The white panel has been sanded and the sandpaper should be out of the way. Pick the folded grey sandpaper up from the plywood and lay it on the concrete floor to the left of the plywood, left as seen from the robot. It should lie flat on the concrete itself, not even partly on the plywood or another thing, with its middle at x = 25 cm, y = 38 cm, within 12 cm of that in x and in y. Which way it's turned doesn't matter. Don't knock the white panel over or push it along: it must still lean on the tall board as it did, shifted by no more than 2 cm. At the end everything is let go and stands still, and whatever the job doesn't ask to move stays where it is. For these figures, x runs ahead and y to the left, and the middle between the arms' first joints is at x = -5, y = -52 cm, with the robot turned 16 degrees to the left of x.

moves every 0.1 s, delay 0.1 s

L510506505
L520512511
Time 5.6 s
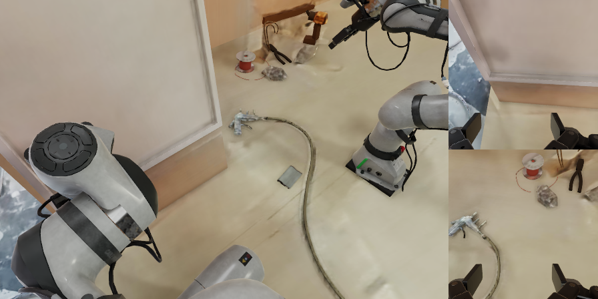C551 R608640499468588536576501565089e694599375 L421639334465587536574502567090e535599233

L531518517499502500500
L540521522500503500500
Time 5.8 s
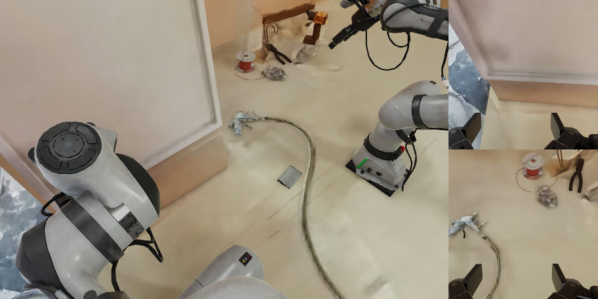C551 R608640499468588536576501565089e694599375 L423642336466588534574503567090e535599233

L545520523501504500500
L547520522502505501500
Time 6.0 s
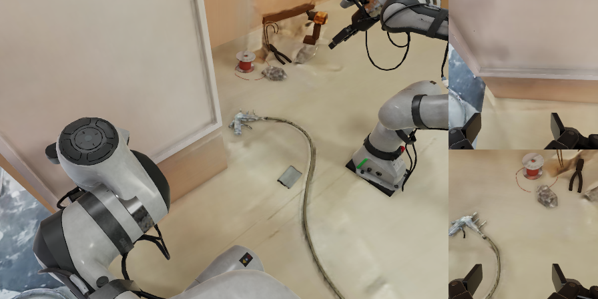C551 R608640499468588536576501565089e694599375 L428646339467589533576504565090e535599232

L547519520502507501500
L547520520502507501500
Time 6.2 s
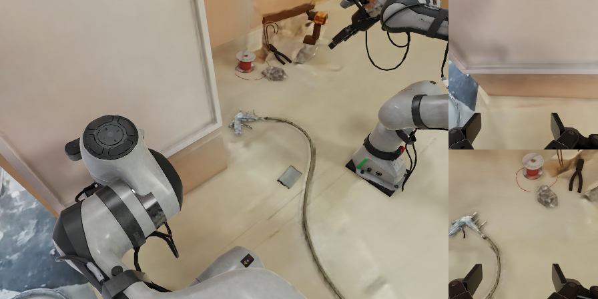C551 R608640499468588536576501565089e694599375 L435649343468589533578505562090e535601230

L535513514502505501500
L534513514502506501500
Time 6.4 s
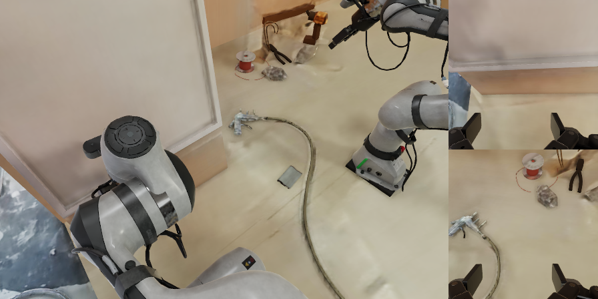C551 R608640499468588536576501565089e694599375 L440652345470589533580506559090e534602228

L535514516501508501500
L540518519500510501500
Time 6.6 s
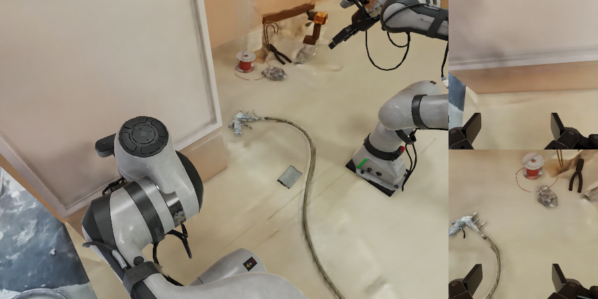C551 R608640499468588536576501565089e694599375 L444654347471590533582506556090e533603227

L533514515501508500500
L534515516501508500500
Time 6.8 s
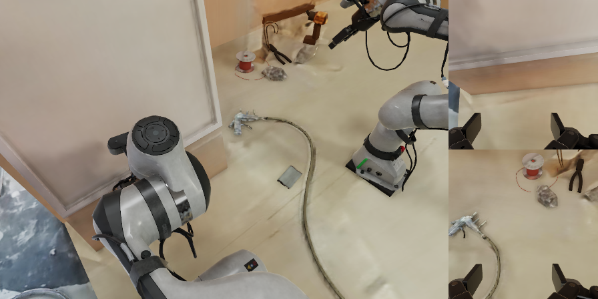C551 R608640499468588536576501565089e694599375 L449657350472590533585508552090e531603225

L535516517500510500500
L540519520499512500500
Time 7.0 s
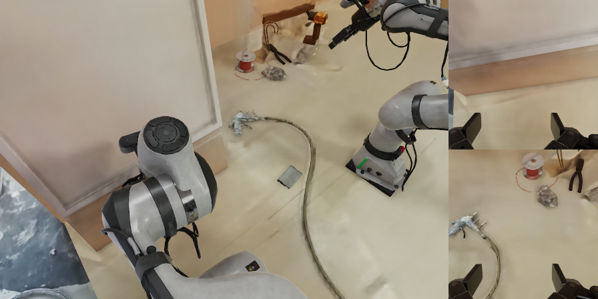C551 R608640499468588536576501565089e694599375 L453659351473591533587508548090e529603224

L532515516499509500500
L533517517498510499500
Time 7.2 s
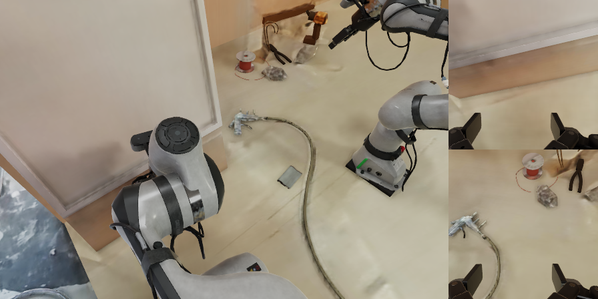C551 R608640499468588536576501565089e694599375 L459662353474591533590510542090e527603223

L534519520497512498500
L537521522496513498500
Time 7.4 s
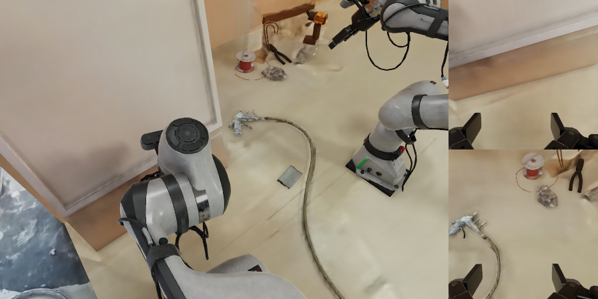C551 R608640499468588536576501565089e694599375 L463663355476591533592511538090e525602222

L541524525495516498500
L543526526494517498500
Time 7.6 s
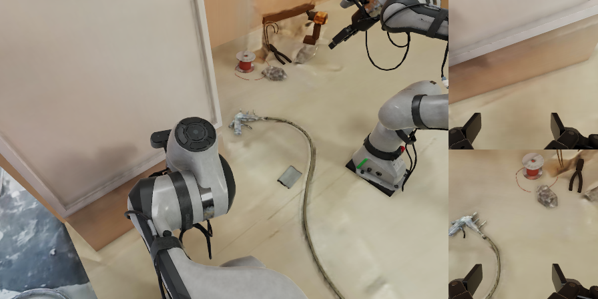C551 R608640499468588536576501565089e694599375 L468666358478592532594511532090e521599223

L540524524494517498500
L540523524494517498500
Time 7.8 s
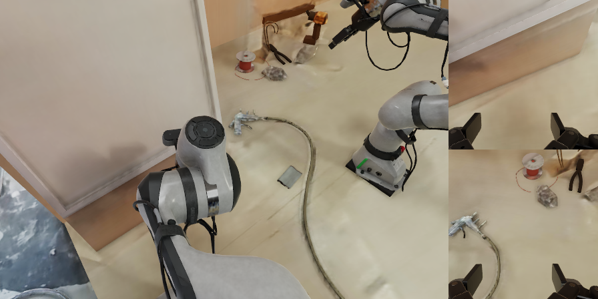C551 R608640499468588536576501565089e694599375 L473670361480593531596512524090e518596225

L541522525493518497500
L538518523494517497500
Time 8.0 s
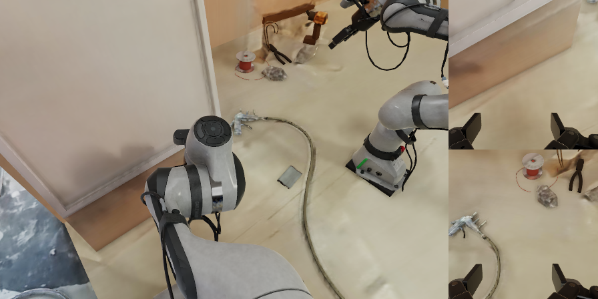C551 R608640499468588536576501565089e694599375 L478674363483594530598513516090e514592227

L540518525493517497500
L542519526493518497500
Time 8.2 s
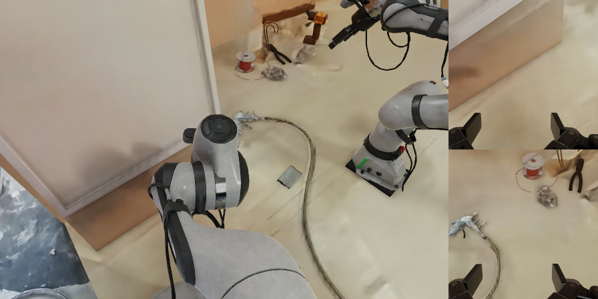C551 R608640499468588536576501565089e694599375 L483677365485595528599513508090e511588231

L539517524493516498500
L541519525493517497500
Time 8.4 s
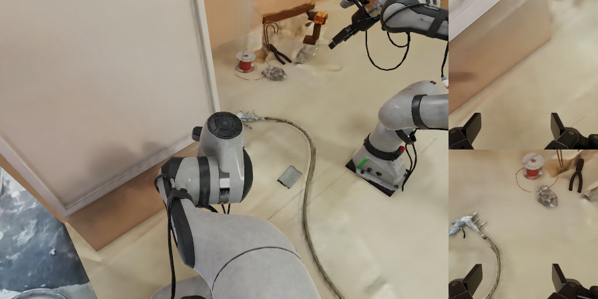C551 R608640499468588536576501565089e694599375 L488680368487596526599514499090e509584236

L542520526493518497500
L539518525494516497500
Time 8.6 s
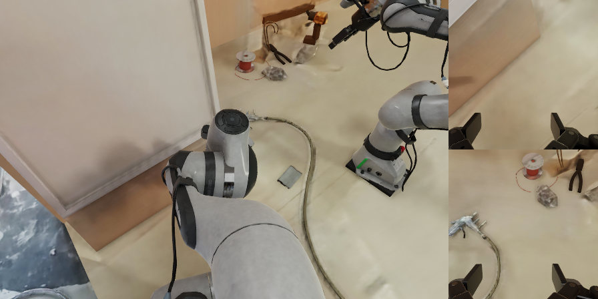C551 R608640499468588536576501565089e694599375 L493683370489596524599514491090e507580242

L541520525493516497500
L543521526493517497500
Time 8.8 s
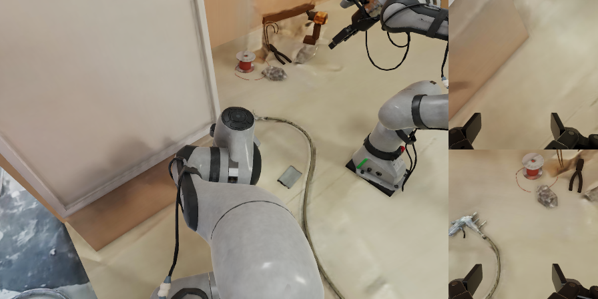C551 R608640499468588536576501565089e694599375 L498685373491597522598513483090e505577248

L541519524493516497500
L542520525493516497500
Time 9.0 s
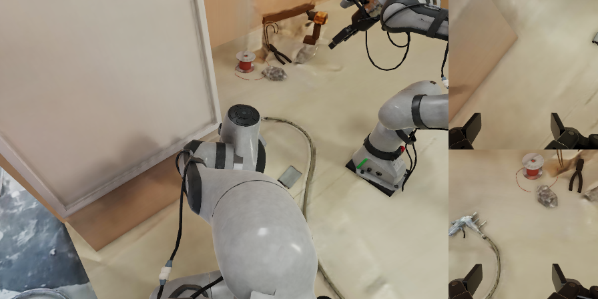C551 R608640499468588536576501565089e694599375 L503688376493598519596512475090e504575254

L543521526493517498500
L542521526493517498500
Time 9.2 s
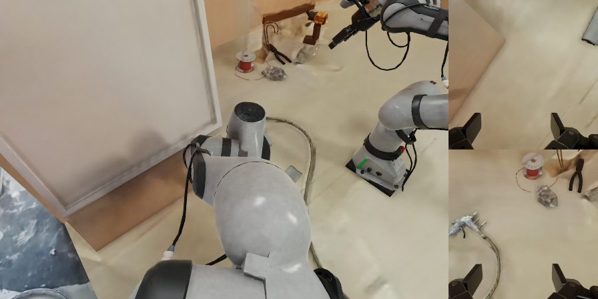C551 R608640499468588536576501565089e694599375 L509691378495599516594510468090e503573261

L543523527493517499500
L542524528494516499500
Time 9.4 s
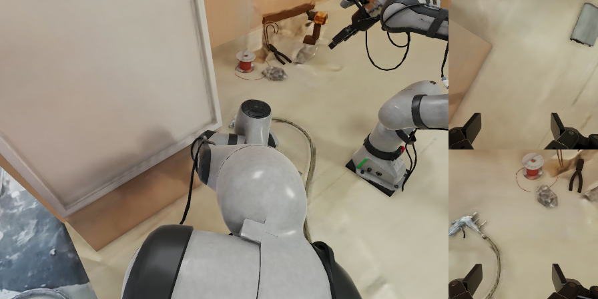C551 R608640499468588536576501565089e694599375 L515694381497599513591508460090e502572269

L542524529494516500500
L530518523496512500500
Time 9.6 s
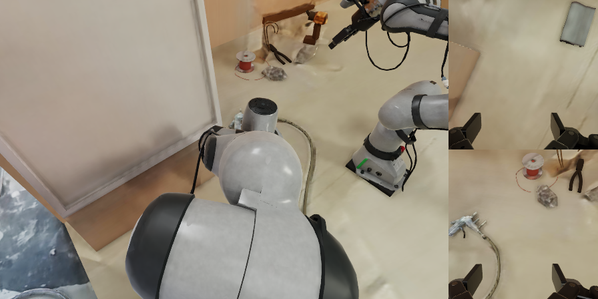C551 R608640499468588536576501565089e694599375 L521698384498599511588507454090e501571277

L531518523496512500500
L532519524496512500500
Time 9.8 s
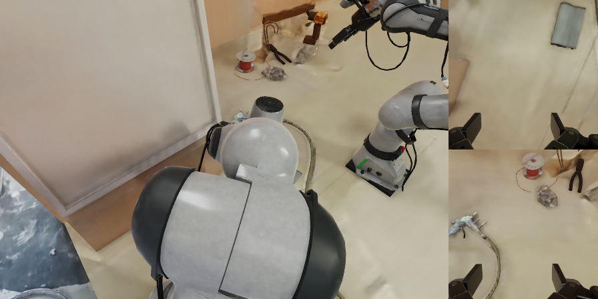C551 R608640499468588536576501565089e694599375 L525701386499600508586505449090e501571283

L537520526496513500500
L530516521497510500500
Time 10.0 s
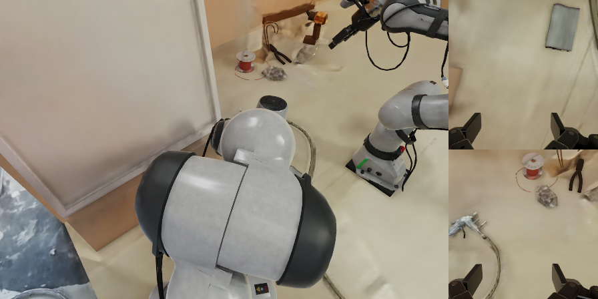C551 R608640499468588536576501565089e694599375 L530703388499600507583505444090e500572290

L531518522497509500500
L532520523497508500500
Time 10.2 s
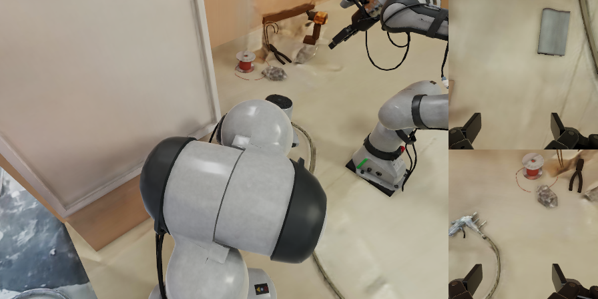C551 R608640499468588536576501565089e694599375 L534706391500600505580503440090e500573295

L537522525497509500500
L531517521497506500500
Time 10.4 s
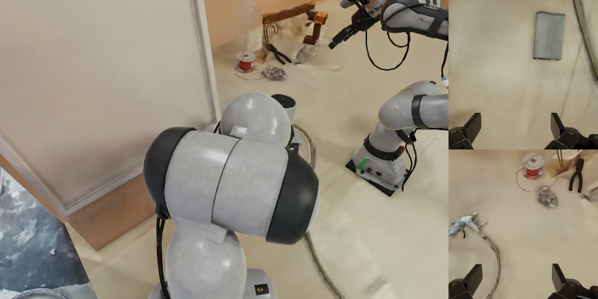C551 R608640499468588536576501565089e694599375 L538708393500600504577502436090e499574301

L532520521497505500500
L533522522498504501500
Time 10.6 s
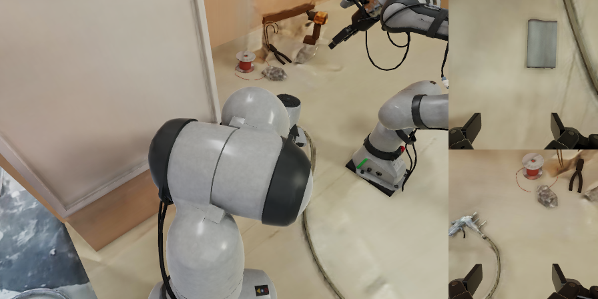C551 R608640499468588536576501565089e694599375 L543711396501600502575501434090e499576307

L536524523498504501500
L528518519498503501500
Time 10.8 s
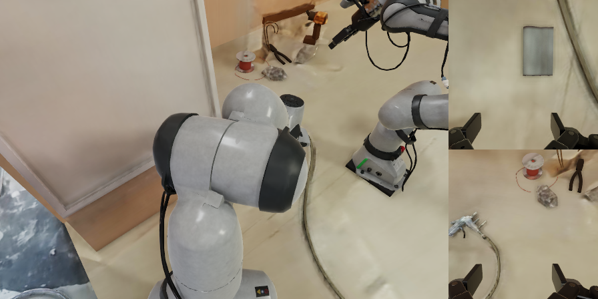C551 R608640499468588536576501565089e694599375 L548714398501600502573500432090e499579313

L528521520498502501500
L527523522
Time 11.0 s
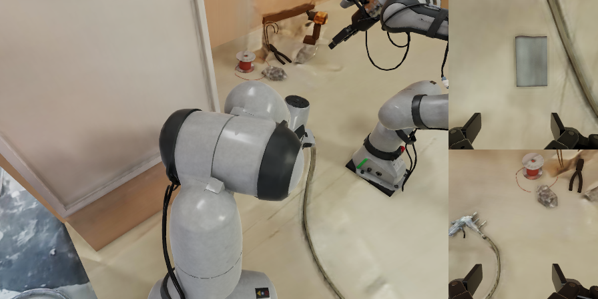C551 R608640499468588536576501565089e694599375 L553717400502600500572499431090e500581318

L528525523
L524521519
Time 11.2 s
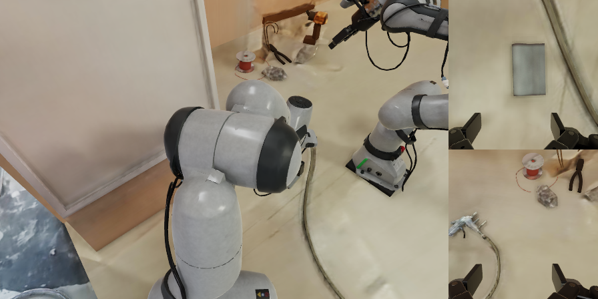C551 R608640499468588536576501565089e694599375 L556720402502600500572499431090e501584322

L521521517
L517519516
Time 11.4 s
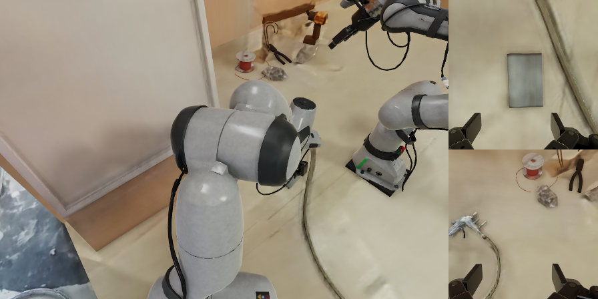C551 R608640499468588536576501565089e694599375 L560724404502600500572498431090e502587326

L513516515
L511514514
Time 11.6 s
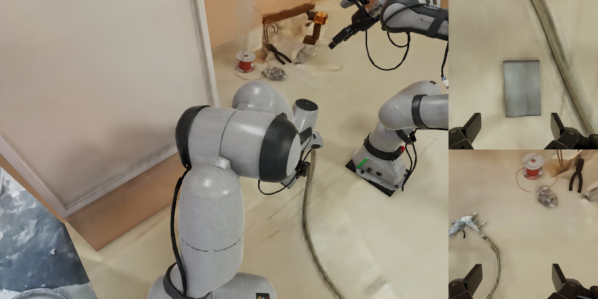C551 R608640499468588536576501565089e694599375 L563726405502600499572498431090e503589329

L510512513501500503500
L508510512501500503500
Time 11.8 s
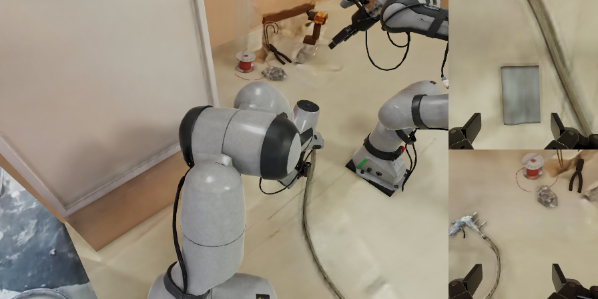C551 R608640499468588536576501565089e694599375 L564728406502600499572498431090e504591331

L507508511
L506508510
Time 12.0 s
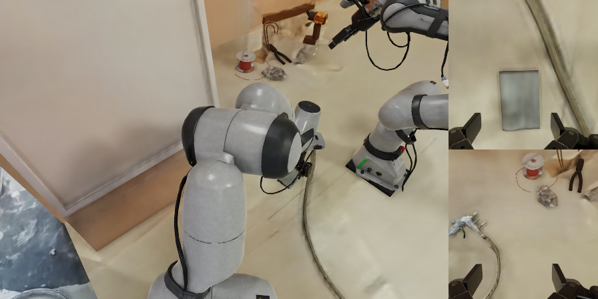C551 R608640499468588536576501565089e694599375 L566730407502600499572498430090e505593332

L505507509
L505507509
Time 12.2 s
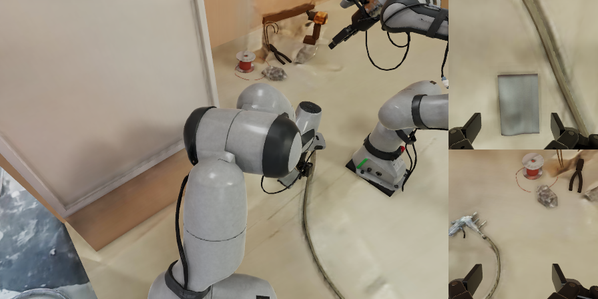C551 R608640499468588536576501565089e694599375 L567731407502600499572498430090e505594333

L503505508
L502503507
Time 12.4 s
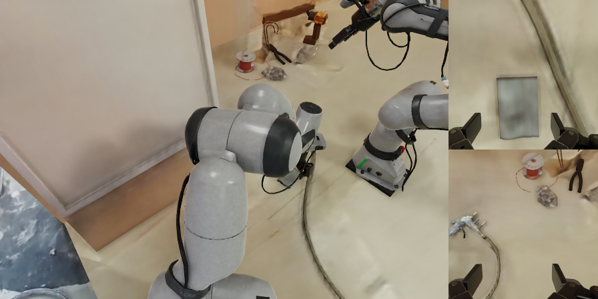C551 R608640499468588536576501565089e694599375 L567731408502600499572498430090e506594334

L500502506
L499501506
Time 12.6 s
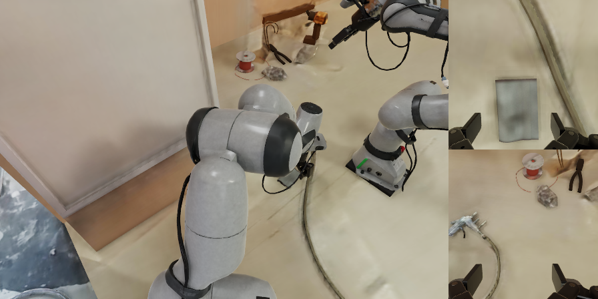C551 R608640499468588536576501565089e694599375 L567732408502600499572498430090e506595335

L500500505
L500500503
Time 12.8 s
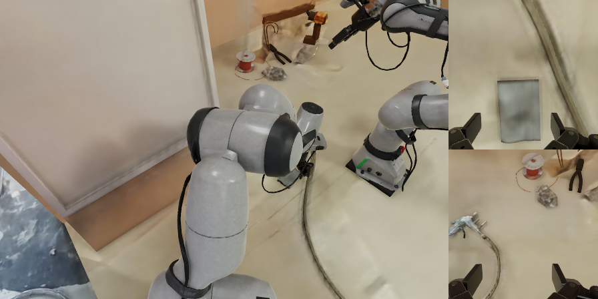C551 R608640499468588536576501565089e694599375 L567732409500600500572500431090e506595335

hold
hold
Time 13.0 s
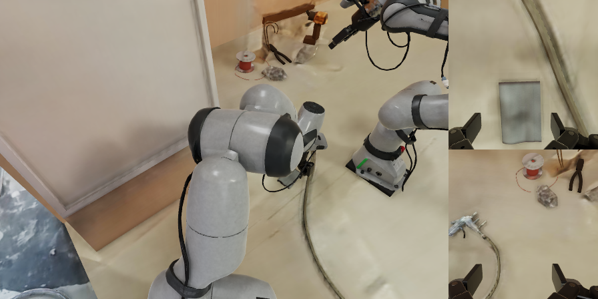C551 R608640499468588536576501565089e694599375 L568732409500600500572500431090e507595335

hold
hold
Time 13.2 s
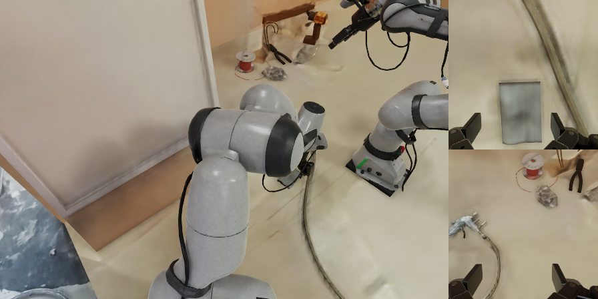C551 R608640499468588536576501565089e694599375 L567732409500600500572500431090e507596335

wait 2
L499505496
L499510494500499500500
L498513492500498500500
L499511493
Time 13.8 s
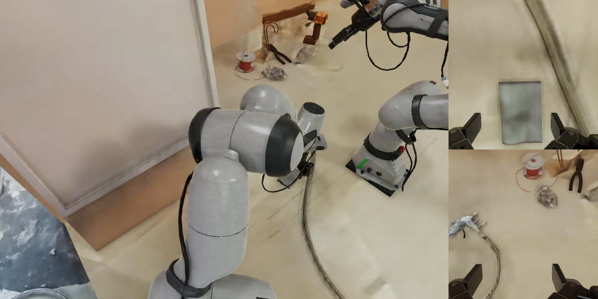C551 R608640499468588536576501565089e694599375 L567733409499600499573500431090e507596336

L500511494
L500510495
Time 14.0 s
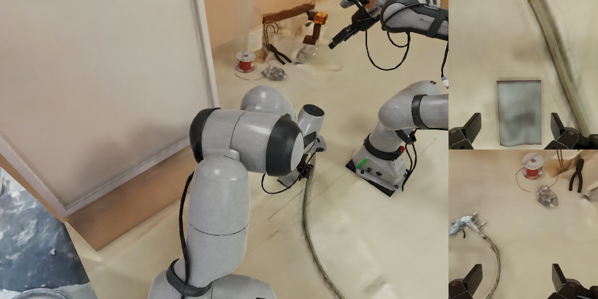C551 R608640499468588536576501565089e694599375 L567735408499600499573500432090e507597336

L500510496
L500510495501499498500
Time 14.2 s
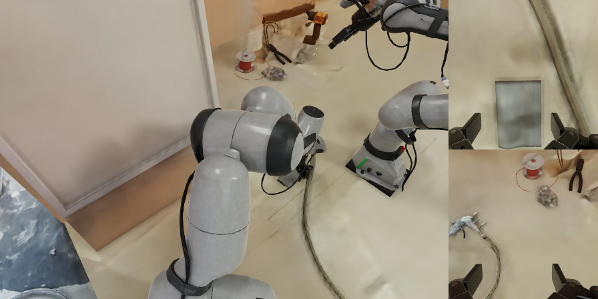C551 R608640499468588536576501565089e694599375 L567737408498600499573500432090e508598337

L500510495
L499508495
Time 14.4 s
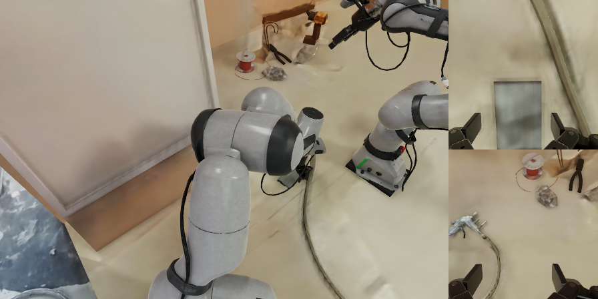C551 R608640499468588536576501565089e694599375 L567738408499600499574500432090e508598337

L499505496
L499503496
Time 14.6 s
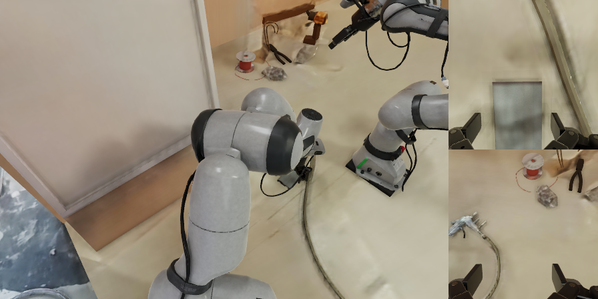C551 R608640499468588536576501565089e694599375 L567739408499600498574500432090e508599338

L500501496
L500500496
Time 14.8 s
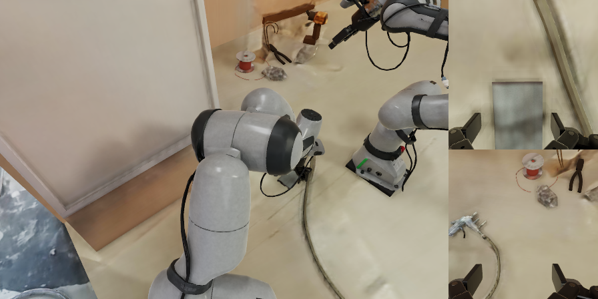C551 R608640499468588536576501565089e694599375 L567739408499600498574500432090e508599338

L500500496
L499500496
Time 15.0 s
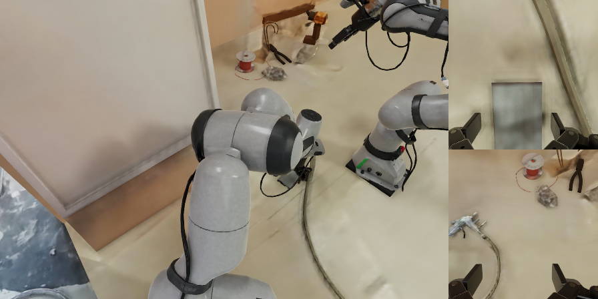C551 R608640499468588536576501565089e694599375 L567740408500600499574499432090e508599338

L498499497
L498497498
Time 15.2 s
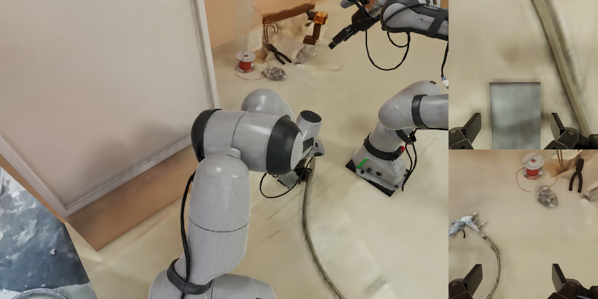C551 R608640499468588536576501565089e694599375 L567740407501600499574499432090e508599338

L498496499
L498495499
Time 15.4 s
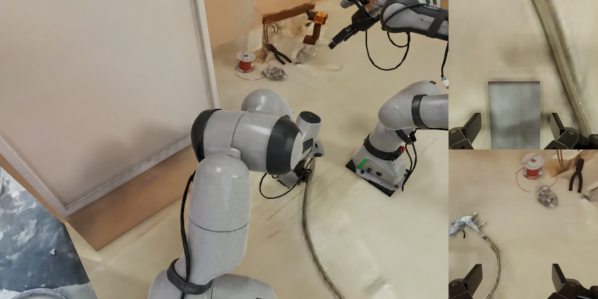C551 R608640499468588536576501565089e694599375 L567741407501600499574499432090e508599338

L498495499
L498496499
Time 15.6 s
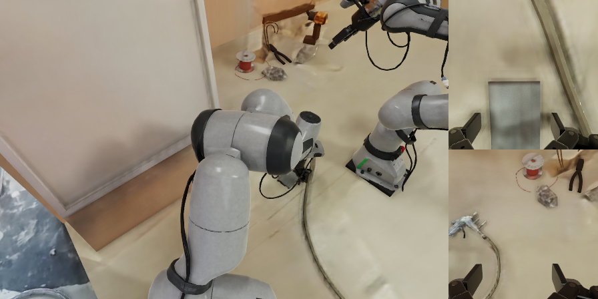C551 R608640499468588536576501565089e694599375 L567740407501600500574499432090e508598338

L498497499
hold
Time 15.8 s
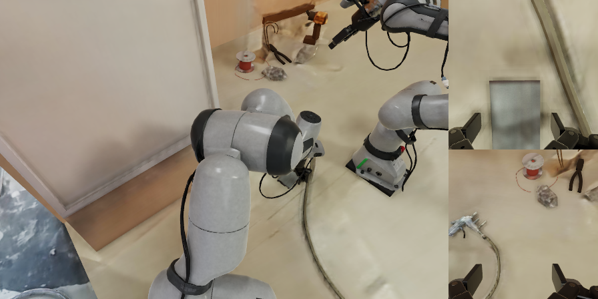C551 R608640499468588536576501565089e694599375 L567739407500600500574500432090e508598337

hold
hold
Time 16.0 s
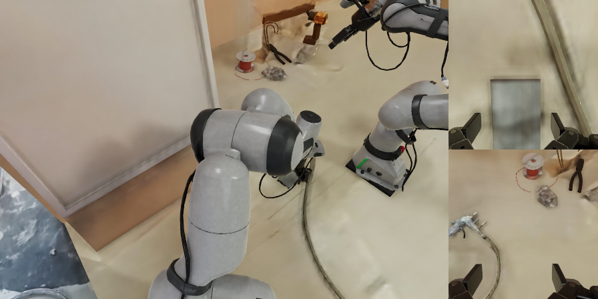C551 R608640499468588536576501565089e694599375 L567739407500600500574500432090e508598337

hold
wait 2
L501500500500500500460
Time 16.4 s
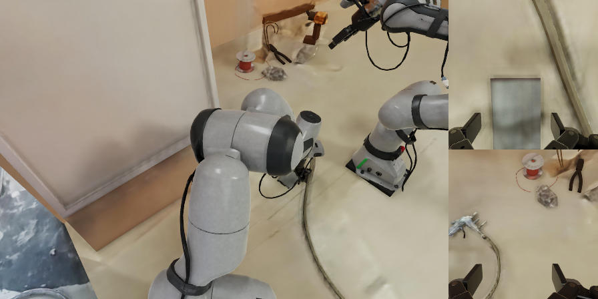C551 R608640499468588536576501565089e694599375 L567739407500600500574500432090e508598337

L501499500500500500460
L501499500500500500460
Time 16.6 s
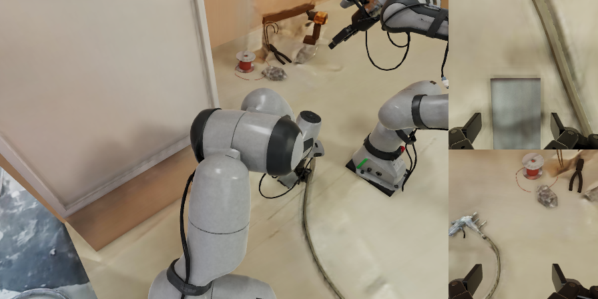C551 R608640499468588536576501565089e694599375 L567739407500600500574500432072e508598337

L501499500500500500464
L501500500500500500475
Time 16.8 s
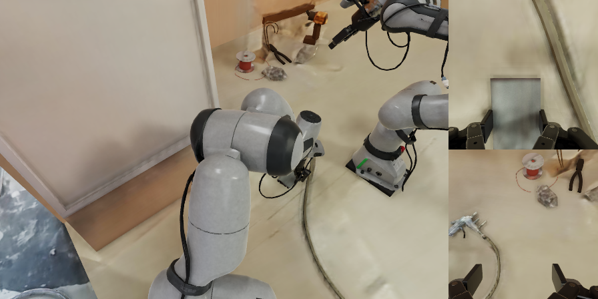C551 R608640499468588536576501565089e694599375 L566739407500600500574500432061e508598337

L501500500500500500475
L501500500500500500475
